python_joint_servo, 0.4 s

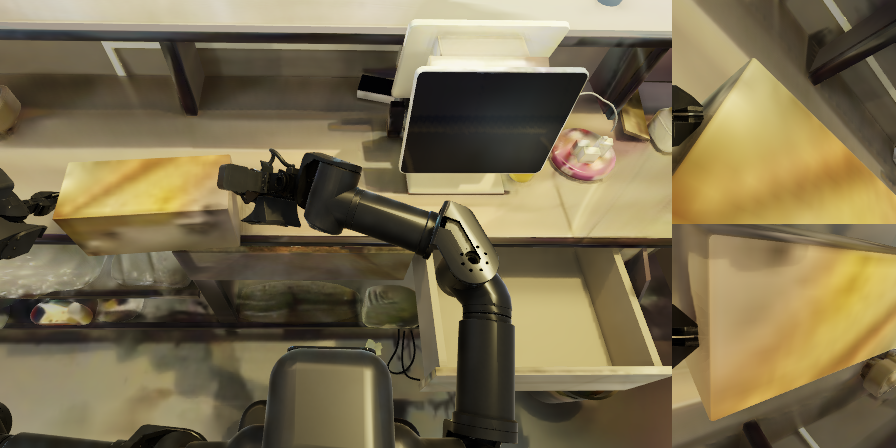R joints 80 -171 -87 -77 -62 36 16, 571 195 145, 42 68 -60, 87 -11 49, 0. L joints 61 97 65 -66 48 7 -61, 531 583 155, 70 -40 -59, -67 -66 -35, 0. Camera -2 2 958, 51 -3 -86, -1 -100 2
right.servo_j([1.401, -2.993, -1.526, -1.340, -1.079, 0.621, 0.281])
right.gripper.move(0.000)
left.servo_j([1.070, 1.694, 1.133, -1.149, 0.830, 0.114, -1.061])
left.gripper.move(0.000)

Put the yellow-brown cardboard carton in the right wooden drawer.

right.servo_j([1.378, -2.989, -1.546, -1.359, -1.092, 0.630, 0.287])
left.servo_j([1.039, 1.688, 1.154, -1.180, 0.820, 0.146, -1.086])
